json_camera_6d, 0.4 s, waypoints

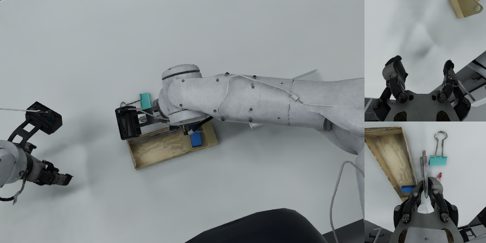R -37 -21 1223, -19 12 97, -23 -97 8, 10. L -285 100 1136, 24 14 96, 86 44 -28, 95. Camera 1259, 0 -20 -98
{"right": {"position": [-0.037, -0.021, 1.223], "rotation": [-0.954, 0.210, -0.212, -0.231, -0.970, 0.077], "gripper": 0.010}, "left": {"position": [-0.285, 0.100, 1.136], "rotation": [0.458, -0.889, 0.010, 0.856, 0.438, -0.277], "gripper": 0.095}}

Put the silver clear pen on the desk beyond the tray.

{"right": {"position": [-0.035, -0.110, 1.262], "rotation": [-0.980, 0.074, -0.186, -0.084, -0.995, 0.046], "gripper": 0.000}, "left": {"position": [-0.285, 0.100, 1.136], "rotation": [0.457, -0.889, 0.011, 0.856, 0.437, -0.276], "gripper": 0.096}}
